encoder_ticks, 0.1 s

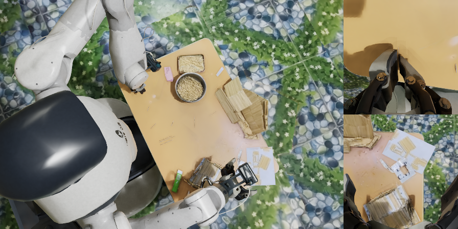R joints -99 -77 95 -126 -76 -4 66, 453 -254 169, 79 10 -60, 13 -99 0, 126. L joints -5 -59 64 -119 -90 27 19, 218 224 10, 0 1 -100, 35 -94 0, 0. Camera 227 -128 1431, 5 14 -99, 92 -38 0
916,1168,3130,609,1182,2006,2801,126,1996,1372,2781,690,1020,2351,2268,0

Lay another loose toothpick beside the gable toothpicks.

916,1168,3130,609,1182,2006,2801,126,1979,1378,2783,675,1016,2358,2268,0
